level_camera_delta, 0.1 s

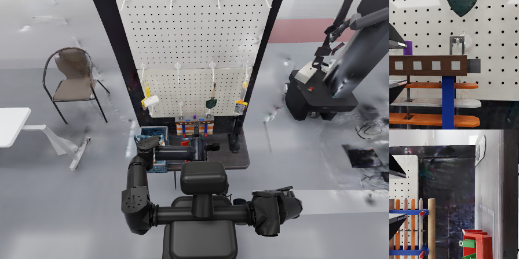R 137 1166 478, -4 8 100, -100 1 -4, 47. L 0 994 707, -2 -1 100, -1 100 1, 41. Camera 1342, -1 82 57, 100 1 0

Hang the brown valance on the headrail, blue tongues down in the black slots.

R500500500500500500501 L480501471499510499501
